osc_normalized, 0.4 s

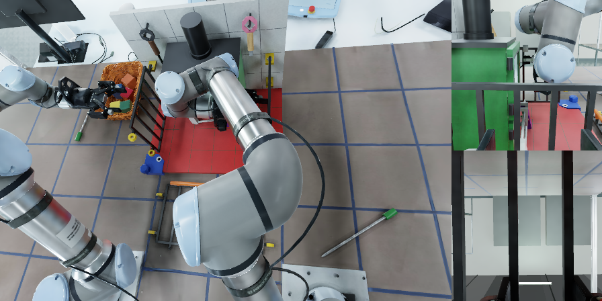R 562 -191 246, 0 -99 -12, 100 0 -1, 55. L 607 306 255, 0 -99 -13, -100 0 1, 77. Camera 160 -198 895, 37 18 -91, 7 -98 -16

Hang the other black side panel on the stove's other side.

[-0.002, 0.002, -0.002, 0.000, 0.000, 0.000, -0.76, 0.000, 0.000, 0.000, 0.000, 0.000, 0.000, -0.74]
